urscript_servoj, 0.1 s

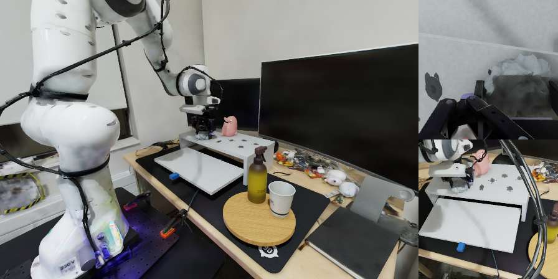R joints 11 14 -6 -123 2 138 5, 567 50 149, 1 2 -100, 5 100 2, 75. Camera -139 -500 449, 76 56 -33, 58 -81 -5
servoj([0.1913, 0.2397, -0.1083, -2.1501, 0.0357, 2.4046, 0.0890])
rq_move(38)

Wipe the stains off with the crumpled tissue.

servoj([0.1732, 0.2405, -0.1478, -2.1976, 0.0217, 2.4434, 0.1775])
rq_move(152)
